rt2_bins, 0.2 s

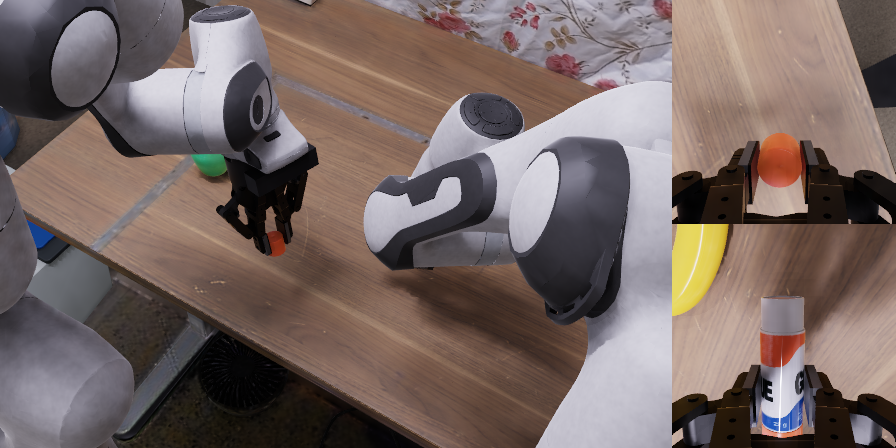R 493 87 86, 9 28 -96, -87 -45 -21, 25. L 400 249 102, -10 -22 -97, -94 33 2, 25. Camera -217 -243 1059, 54 34 -77, 53 -85 0

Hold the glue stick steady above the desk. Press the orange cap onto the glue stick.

0 122 131 132 127 101 186 255 133 126 138 114 133 128 254
